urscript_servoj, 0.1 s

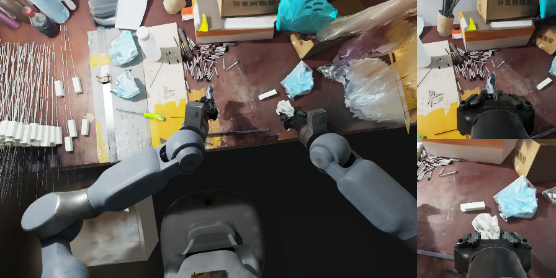R joints -46 23 -11 105 82 -32 28, 490 -336 739, 57 6 -82, 12 -99 1, 36. L joints 9 -65 44 -99 -98 28 -60, 552 -64 813, 60 -28 -75, -33 -94 9, 18. Camera 334 -26 1646, 9 -2 -100, -13 -99 1
servoj([-0.8087, 0.4064, -0.1944, 1.8372, 1.4336, -0.5520, 0.4842]) # right
rq_move(167) # right
servoj([0.1616, -1.1372, 0.7620, -1.7361, -1.7059, 0.4900, -1.0461]) # left
rq_move(210) # left

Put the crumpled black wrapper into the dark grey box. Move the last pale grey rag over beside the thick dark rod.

servoj([-0.7488, 0.3529, -0.2600, 1.8724, 1.4949, -0.5298, 0.4999]) # right
rq_move(178) # right
servoj([0.1577, -1.0833, 0.7654, -1.7951, -1.6990, 0.4922, -1.0209]) # left
rq_move(255) # left
